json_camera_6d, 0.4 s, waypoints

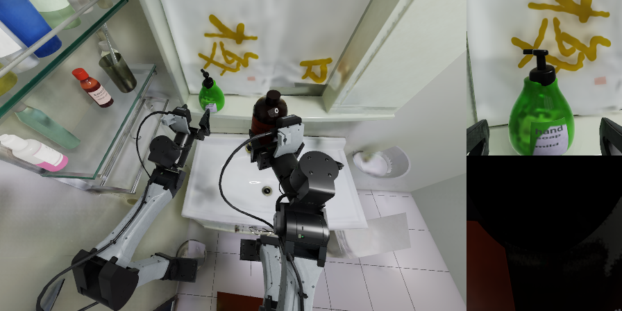R 83 -64 418, -30 -79 53, 95 -27 13, 75. L -125 -150 541, 28 -92 27, 96 24 -18, 80. Camera 828, -4 -50 -86
{"right": {"position": [0.083, -0.064, 0.418], "rotation": [-0.043, -0.546, -0.837, 0.954, -0.271, 0.128], "gripper": 0.075}, "left": {"position": [-0.125, -0.150, 0.541], "rotation": [-0.101, -0.303, -0.948, 0.955, 0.237, -0.177], "gripper": 0.080}}

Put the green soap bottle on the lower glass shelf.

{"right": {"position": [0.083, -0.063, 0.418], "rotation": [-0.042, -0.548, -0.835, 0.954, -0.270, 0.129], "gripper": 0.052}, "left": {"position": [-0.124, -0.151, 0.551], "rotation": [-0.095, -0.319, -0.943, 0.955, 0.239, -0.177], "gripper": 0.080}}
